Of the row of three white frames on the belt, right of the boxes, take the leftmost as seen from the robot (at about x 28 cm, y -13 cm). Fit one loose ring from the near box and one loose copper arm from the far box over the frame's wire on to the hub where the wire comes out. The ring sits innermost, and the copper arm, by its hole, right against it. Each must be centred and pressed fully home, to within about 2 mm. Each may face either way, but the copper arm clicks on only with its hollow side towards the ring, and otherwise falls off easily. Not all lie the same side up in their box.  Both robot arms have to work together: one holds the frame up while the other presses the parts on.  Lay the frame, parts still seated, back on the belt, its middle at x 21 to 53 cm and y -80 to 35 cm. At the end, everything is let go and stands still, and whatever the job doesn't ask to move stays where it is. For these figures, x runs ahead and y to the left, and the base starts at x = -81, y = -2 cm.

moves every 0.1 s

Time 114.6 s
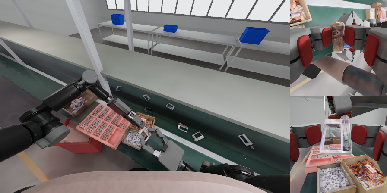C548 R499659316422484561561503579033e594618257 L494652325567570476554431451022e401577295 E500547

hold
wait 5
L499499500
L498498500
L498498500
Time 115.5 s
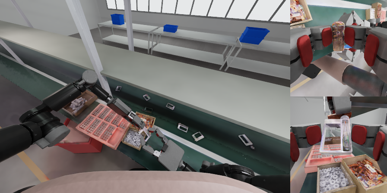C548 R499659316422484561561503579033e594618257 L494652325567570476554431451022e401577295 E500547

L498499500
L498499500
hold
hold
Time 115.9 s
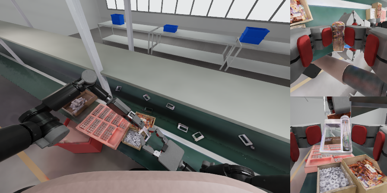C548 R499659316422484561561503579033e594618257 L493652325567570476554432451022e401577295 E500547

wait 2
L500500500
L501500501
hold
L502499501
L502500501
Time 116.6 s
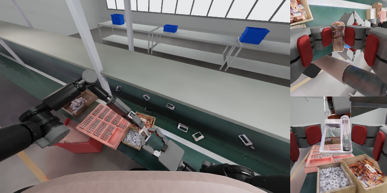C548 R499659316422484561561502579033e594618257 L493652325567570476554432451022e401577296 E500547

L501501500
hold
L501500499
L502500499
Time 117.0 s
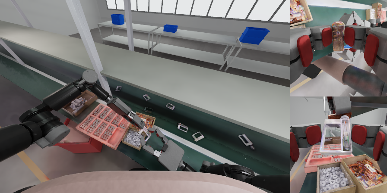C548 R499659316422484561561502579033e594618257 L494652325567570476554432451022e402577295 E500547

hold
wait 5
L501500500
L502500500
L502500499
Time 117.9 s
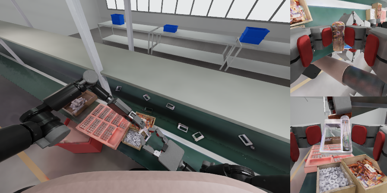C548 R499659317422484561561502579033e594618257 L495652325567570476554432451022e402577295 E500547

L501501499
hold
L501500499
L501501499
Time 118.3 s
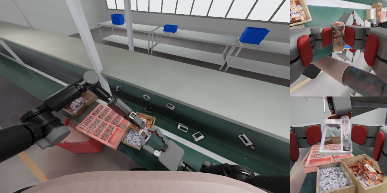C548 R499659317422484561561502579033e594618257 L495653325567570476554432451022e402578295 E500547

hold
hold
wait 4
L501500500500501501500
L501500500499502501500e513485504
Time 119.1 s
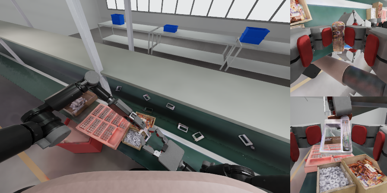C548 R499659316422484561561503579033e594618257 L495654325566570475554432451022e403577295 E500547

hold
L501498500
hold
L502498499e508489502
